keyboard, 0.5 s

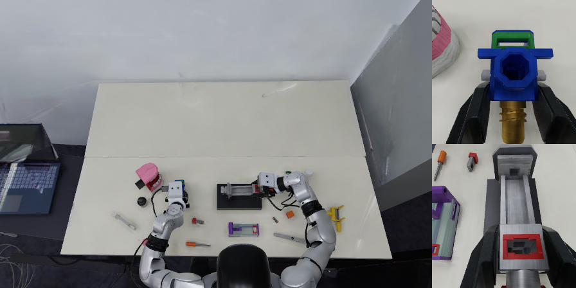R 122 1038 340, -81 59 0, 0 1 100, 34. L -150 1091 345, 0 70 72, 100 -3 3, 36. Camera 1138, -1 89 45, 100 1 0

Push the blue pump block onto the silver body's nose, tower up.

R> x34 L> d25 r13 s3 i2 e37 l1 x36
